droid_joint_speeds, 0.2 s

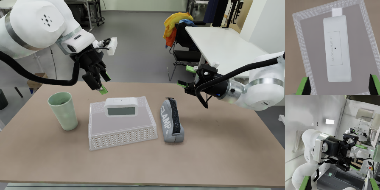R joints 91 -22 -91 -145 93 100 -67, 459 -156 251, 15 95 26, 21 23 -95, 72. L joints -28 -19 3 -133 -26 124 79, 420 129 218, 2 -43 -90, -100 -2 -1, 75. Camera -62 3 566, 78 -1 -62, 0 -100 2

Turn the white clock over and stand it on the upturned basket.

[0.00, 0.00, 0.00, 0.00, 0.00, 0.00, 0.00, 0.14, 0.03, -0.07, 0.03, 0.10, 0.05, -0.17, -0.03, 0.10]
